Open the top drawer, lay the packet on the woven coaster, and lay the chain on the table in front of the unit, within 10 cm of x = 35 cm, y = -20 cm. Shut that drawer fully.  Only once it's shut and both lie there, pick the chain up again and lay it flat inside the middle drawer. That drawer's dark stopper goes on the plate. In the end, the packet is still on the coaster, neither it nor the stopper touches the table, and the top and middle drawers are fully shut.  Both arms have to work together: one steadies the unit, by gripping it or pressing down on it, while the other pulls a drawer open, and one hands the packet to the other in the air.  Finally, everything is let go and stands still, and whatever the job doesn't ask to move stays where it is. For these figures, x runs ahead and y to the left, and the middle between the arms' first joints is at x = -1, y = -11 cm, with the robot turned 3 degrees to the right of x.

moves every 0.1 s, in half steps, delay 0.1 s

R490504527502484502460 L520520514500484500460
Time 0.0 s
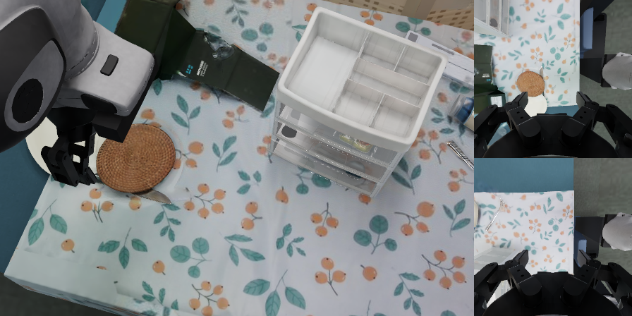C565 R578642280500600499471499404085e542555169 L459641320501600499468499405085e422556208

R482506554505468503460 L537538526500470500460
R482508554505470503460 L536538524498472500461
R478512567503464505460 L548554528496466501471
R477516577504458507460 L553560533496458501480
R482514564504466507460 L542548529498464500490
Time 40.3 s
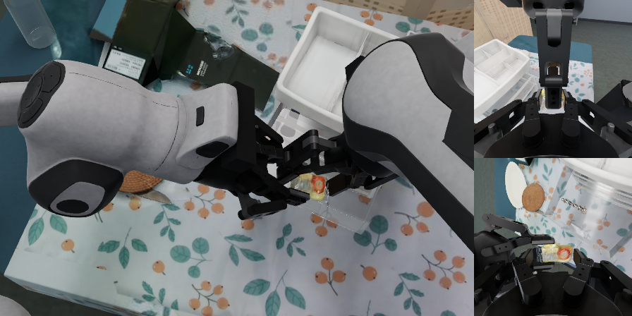C565 R522649312449586499586551501070e555548202 L521649313578563500500500400034e363606277

R543432500
R529454518 L472492502502498498490
R513480538 L444486507502496498490e457544428
R504498544497500495500 L430482510502494498490
R499512541498490490460 L425496515503492493490
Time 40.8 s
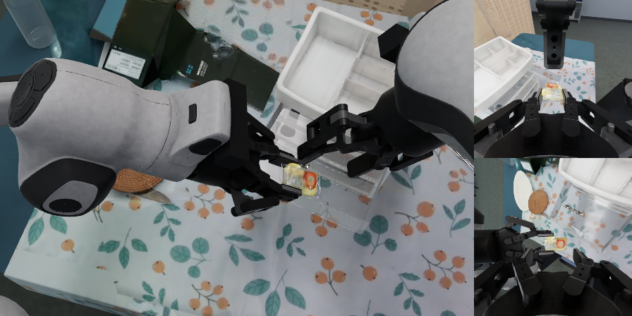C565 R526638314447585502585553502070e556548199 L517650315577564503503501400034e362606273

R496522536499482486460 L428514519504490491490
R495526532502474481460 L435528521506488488490
R492526528506468480464 L438540525506488488490
R492526528508466480473 L441540528508486488490
R494524526508466480482 L443536530509486486490
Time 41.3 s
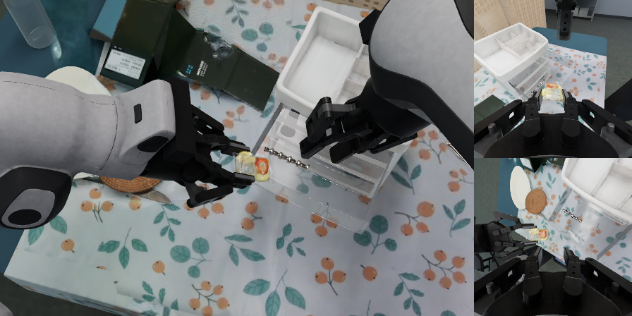C565 R525639318453588498588547511034e555548205 L502655322575564513514503401034e355610256

R494524528510466479491 L444536533511484487490
R495524530510464479500 L442538534511484487490
R495524530510466481500 L442540534510484490490
R495526532510466481500 L440544534510484491490
R495526532512466479500 L439546537510484491490
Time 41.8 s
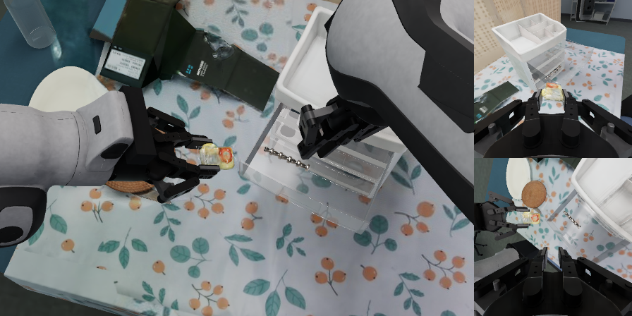C565 R524642321462592495588538530021e553548209 L489664329576561525527506404034e353613245

R495526534512466479500 L438546541513484493490
R494526534512466479500 L436546543513484493490
R494524534514464480500 L437546545513482493490
R494524536514466480500 L438546543510482491490e498510498
R494524536512466481500 L438546543510482491490e496518501
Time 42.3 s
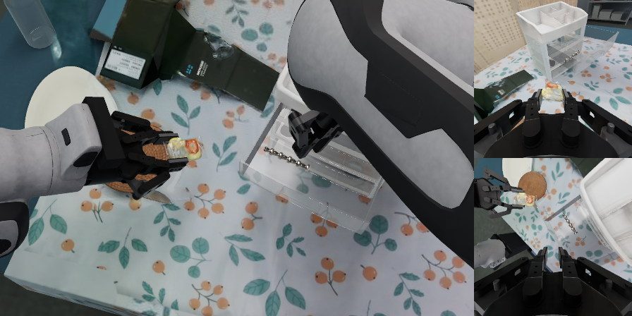C565 R522645323472596494583527548021e552548213 L476673337573558537538511408034e353614239

R492524535512466481500 L438546543508482492490
R492524537512466481500 L440544543508482492490
R492524537514464480500 L442546542508482490490
R492524537514464480500 L444546544510482490490
R490524535512466481500 L448544543509482488490
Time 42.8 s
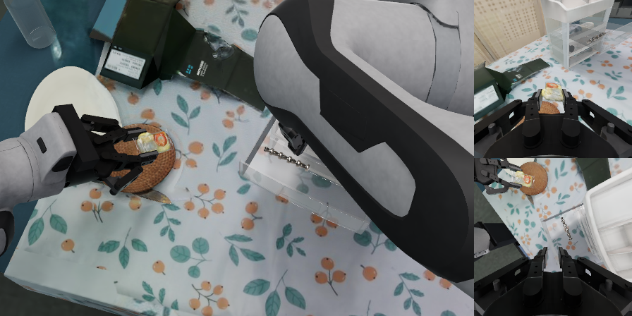C565 R521647326483598495575516564021e550549216 L462684345567557548549514414034e353618237

R490524535512466481500 L457552537509486486490
R490524535512464481500 L466562530507492486490
R490524537512464483500 L475568524507496486490e495554532
R489532540514460480500 L492550518508500490490
R487540542515456478500 L509528512508504492490
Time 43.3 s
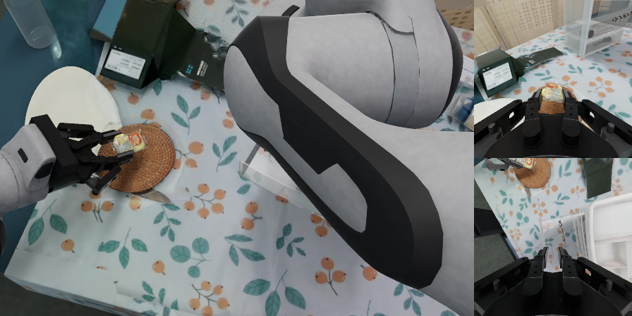C565 R520650329493600498562506578021e548549219 L450695350563554555558514419034e352625235

R488552538514464480500 L523510509508506492490
R489556531509474486500 L528500506508506492490
R493554524506482490500 L525502502507506494490
R496548519506486492500 L523502501507504494490e500514525
R498540517507488494500 L519504502505504495490e499512523
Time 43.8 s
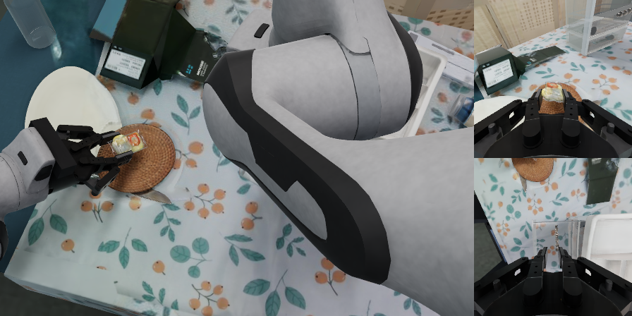C565 R519657333500600502550498587021e547551223 L450697351564553555557515419034e352627237

R497534515507490494500 L515504503
R497530513505490495500 L507502505
R496530511505490495500 L503498503
R494530512505490497500
R494528512505490497500 L496498499
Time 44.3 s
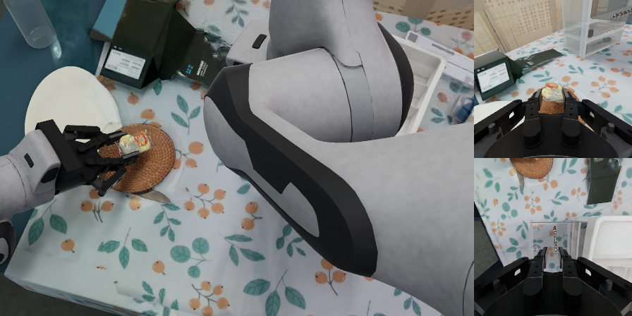C565 R519662334501600503548496588021e546551226 L452698351567550555556515419034e352629240

R494522512505490497500 L496498499
R494516510505492497500 L495498497
R496514509505492497500 L497500497
R496512509505492497500 L497500497
R496512509505492495500 L497500497
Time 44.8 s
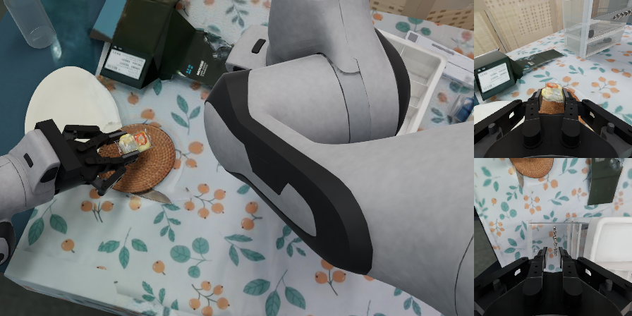C565 R519663334501600504547496588021e546552227 L452697352567550555556515419034e352629240

R495510507503494497500 L497500497
R495508505 L497500497
R497504503 L497500497
L497500497
hold
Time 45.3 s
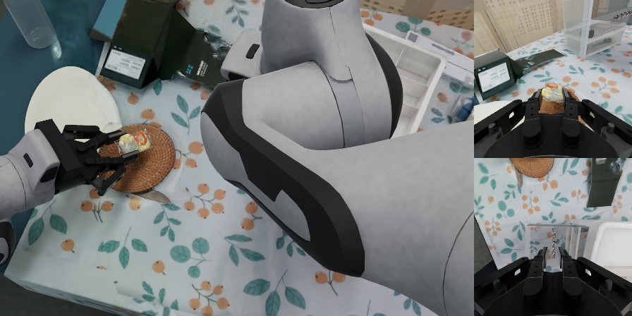C565 R518665335503600506544494589021e545552228 L452697352567550555557515419034e352629240

hold
hold
hold
L502498498
hold
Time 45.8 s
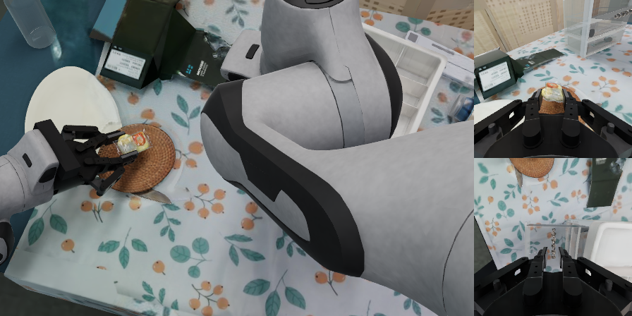C565 R518665335503600506544494590021e545552228 L452698351566550555557515419034e352628240

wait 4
R506518501500502500500 L500512502
R513538501500504500500 L500524502
R513538501 L500524502
R511548502 L500530502
R507550505 L501530506
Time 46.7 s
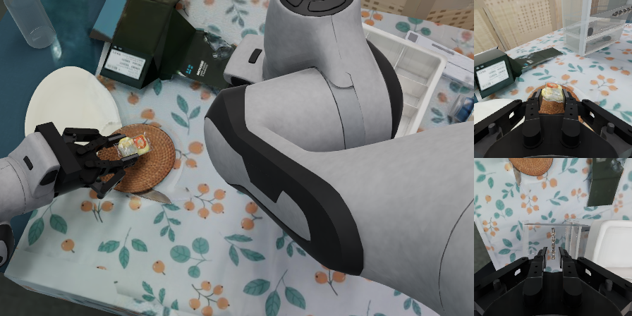C565 R519668335503600506545493589021e545552229 L452699350566551555556515419034e352628240

R505548505 L502530508
R505546505 L503528512
R505540503 L505524513e501534514
R505530503 L507522513e500532516
R505526503 L509522512
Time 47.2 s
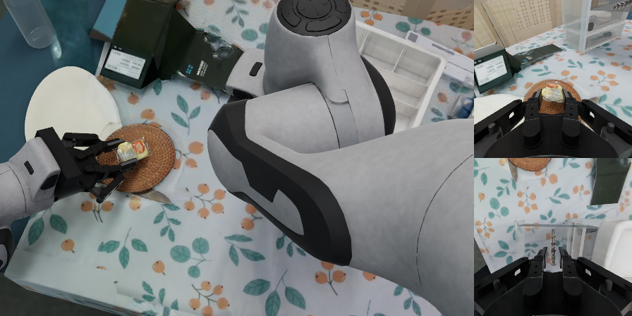C565 R519675335503600506545494589021e544554232 L451702350565552555556515419034e352629239

R505524503 L511524514
R507526503 L511526514
R507528503 L513528513
R506524501 L513524513
R504518501 L513520513
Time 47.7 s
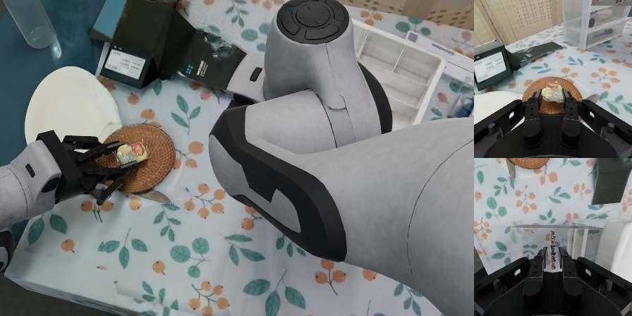C565 R519678336503600506545494589021e544555234 L450704349565552555557515419034e352631239

R504514501 L514516515
R504510501 L513514513
R504510501 L513514513
R504510501 L511512512
R504508501 L509506510
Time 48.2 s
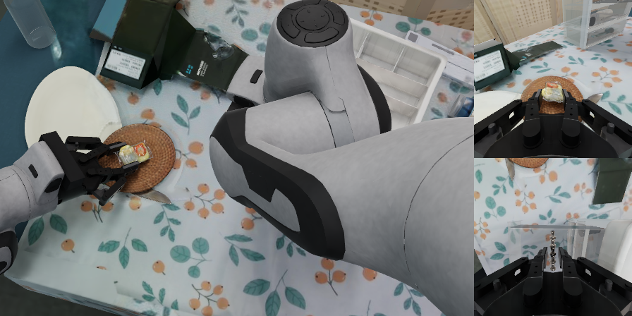C565 R520679336503600506545494589021e543555235 L451706350565552555556515419034e352633240

R502506500 L504502507
hold
L496498499
L495498497
L497498495
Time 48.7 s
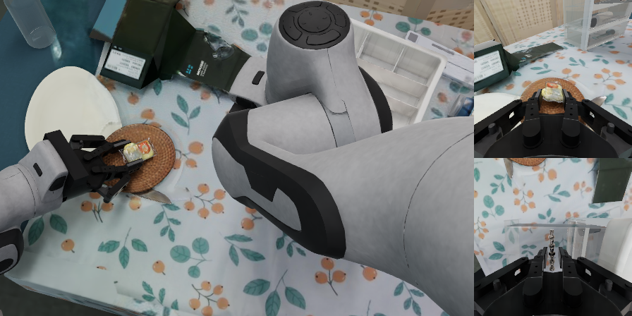C565 R520680336503600506545494589021e544555235 L452706352567550555557514419034e352636242

L497498495
L497498495
L497498495
L497498495
L497498495
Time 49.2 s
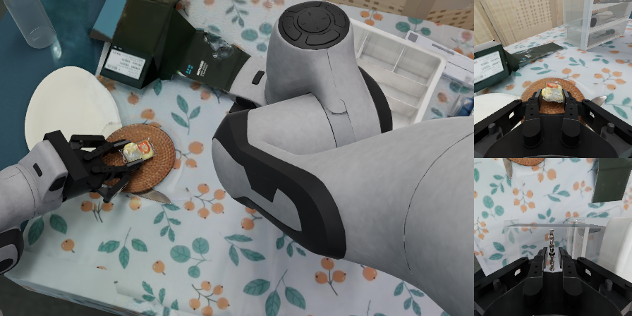C565 R520680336503600506546493589021e544555235 L452706352567550555556515419034e352636242

L497498495
L497498495
L499498494
L501498496
hold
hold
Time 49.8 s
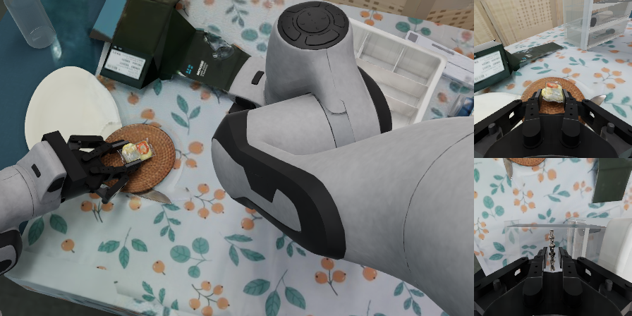C565 R520680336503600506546493589021e544555235 L452706351566550556556515419034e352635242

hold
hold
hold
R500500500500500500479 L500502502500500500516
R500500500500500500479 L500502502500500500516
R500500500500500500483 L500502502500500500516
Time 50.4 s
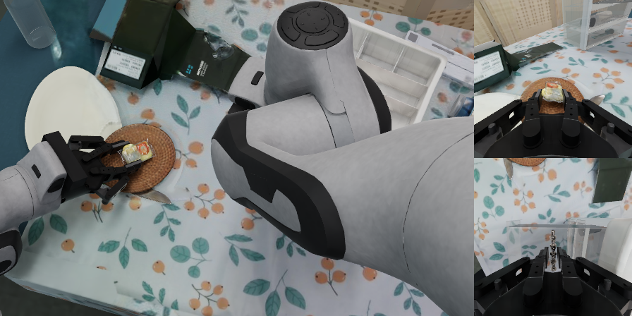C565 R520680336503600506546493589014e544555235 L452706351566550555556515419038e352635241

R500500500500500500490 L500502502500500500509
R500500500500500500490
R500500500500500500490
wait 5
R500454498 L490460494
R499410494 L482418486
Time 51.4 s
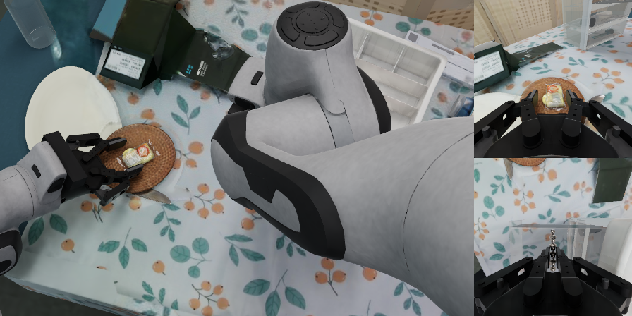C565 R520680336503600506546493589011e544555234 L452706351566550555556515419050e352634241

R498372484500508500490 L492380483493494506491
R500346475500514500490 L503360477485490516491
R506372464498524500490 L523372474479486523495
R510412455498532500490 L539394473473482527500e512428444
R510450455497532503490 L541424474475482524500e510440473
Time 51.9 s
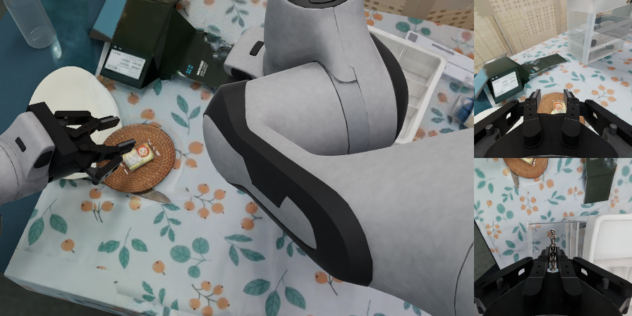C565 R519662334503600506553493585011e546551225 L453685352561555557560515421041e352622235

R512478452497534503490 L545432483475480524500
R513490448497536503490 L543432490477478524500
R511490450497534503490 L537436493479478523500
R511486448497534503490 L540432495477478524500
R511482448498536502490 L544434496477478524500
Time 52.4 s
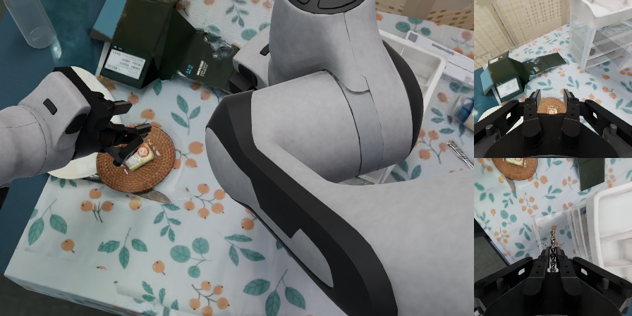C565 R520660327504600505570494571011e548549219 L461670350547570554566513426041e354613235

R509480451498534502490 L543438500479478523500
R511480448498536502490 L546436502479478525500e543378572
R513480448499536504490 L545434506478476528500e552376576
R513482450499534504490 L538434512480476527500
R514482443499540504490 L524454517488482519500
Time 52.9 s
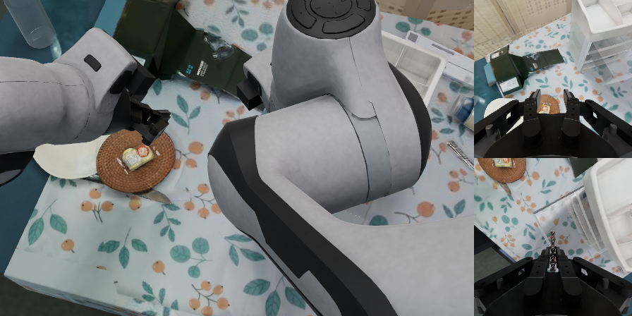C565 R521660320504600504584494554011e549548213 L470657348531582548572512432041e358599244

R515482439497546505490 L512474518495486513500
R513482433497550505490 L499492515495490507500
R513482431497552507490 L490500510497492505500
R512482429499554506490 L492498510497492503500
R514482429499554506490 L494496508498494502500
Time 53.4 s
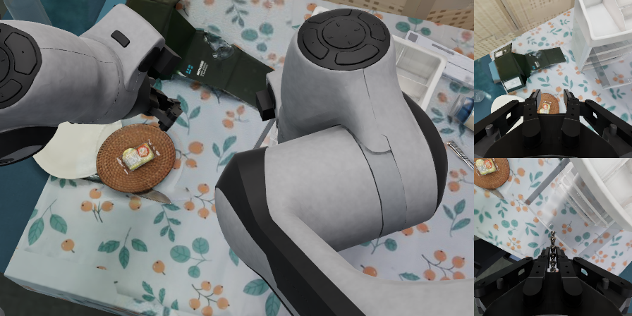C565 R523660311504600502596495527011e550548205 L473653349524585546574515434041e362590250

R514482427499554506490 L495496507498494502500
R514482427497554507490 L499496504
R512482429497554507490 L501496504
R512482429499554506490 L502498502
R512482429499554506490
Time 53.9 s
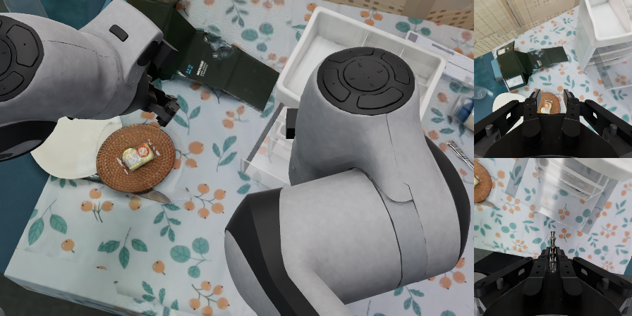C565 R525659301503600501600497493011e552548195 L472653350522586546576515436041e363589250

R512482429499552506490
R512496429499552506490
R511508432499552506490
R509538449499536504490
R505560468501522504490
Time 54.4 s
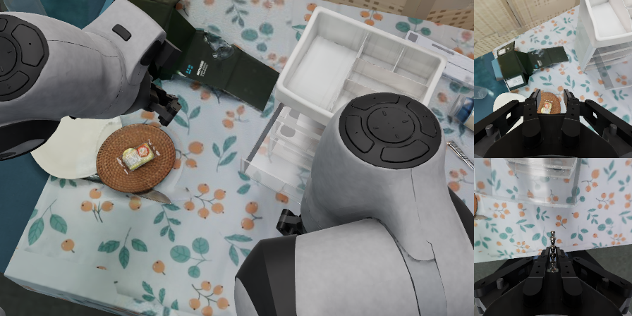C565 R527661290501600500592499461011e552549185 L472653350521586546576515436041e363588250

R501580485501510504490
R499562494501506504490
R496568499
R495572505
R495584507
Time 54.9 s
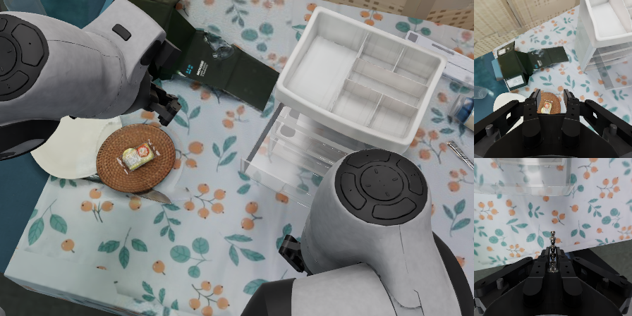C565 R528674286501600501590499456011e551549188 L472653350521586546576515436041e363588250

R495566505
R497572507
R496576509
R496582509
R498570509
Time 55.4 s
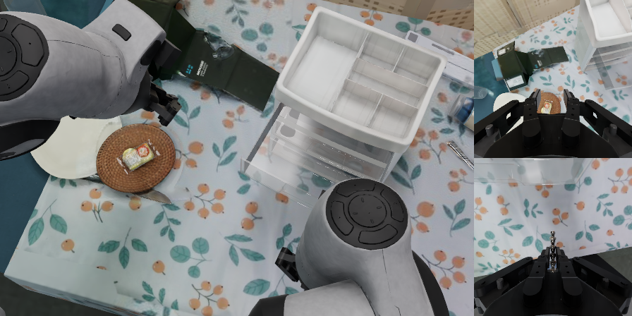C565 R528687286501600501590500455011e549548201 L472653350521586546576515436041e363588250

R498564509
R500554510
R501548512
R501542512
R501534514
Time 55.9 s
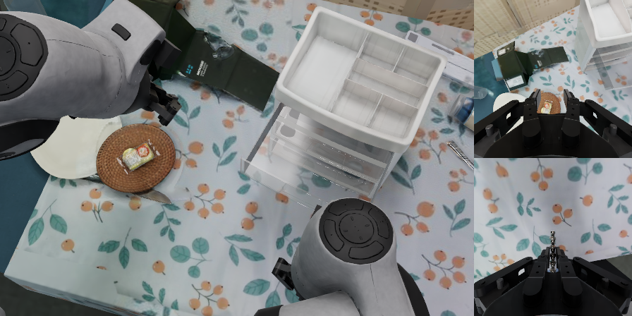C565 R527699285500600500589500455011e547549214 L472652350522586546576515436041e363588250

R501528514
R502524516
R502520516
R502520518
R502520518
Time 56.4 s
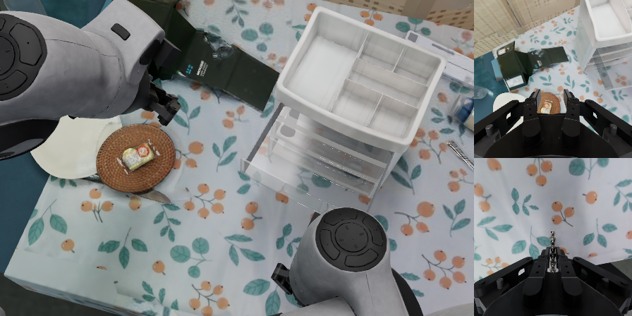C565 R527704285500600500589500455011e546550221 L472652350522586546576515436041e363589250

R502514518
R502510518
R502504518 Le495508503
R503502520 Le495508503
R503500520
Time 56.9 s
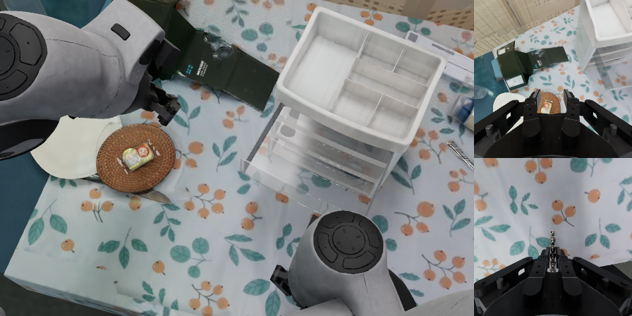C565 R527706285500600500589500455011e546551224 L472653350522586546576515437041e363589250

R502500518
R504500516
R502502510
R503502503
hold
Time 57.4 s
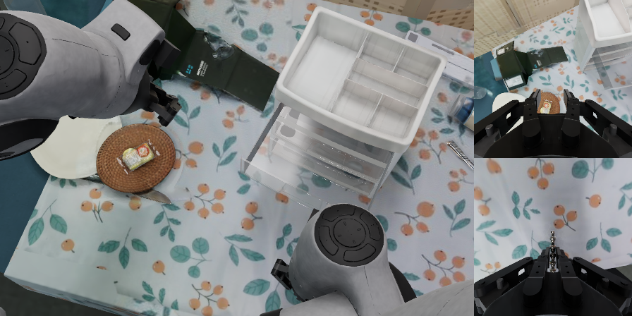C565 R527706287500600501589501455011e546551226 L472653350522586546576514436041e362590251

hold
hold
hold
hold
R500508498
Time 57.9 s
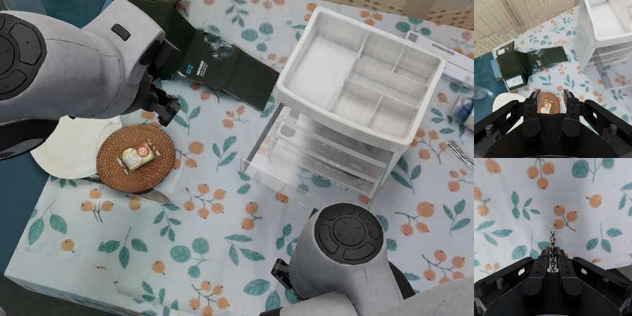C565 R527706287500600500589500455011e546551226 L472653350522586546575515436041e362590251

R500518498
R500524498
R500528500
R500528502
R499526504
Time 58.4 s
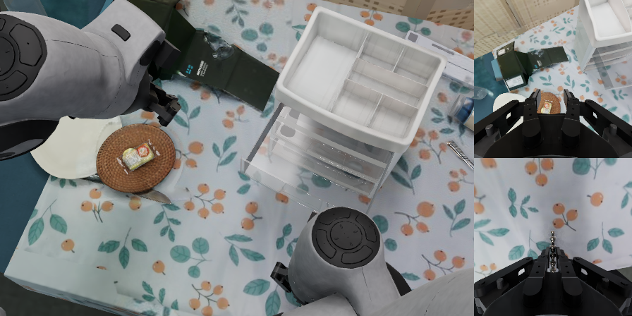C565 R528709286500600500589500455011e546552229 L472653350522586546575515436041e362590251

R497524505
R495522505
R495516505
R495510505
R495506505500500502516
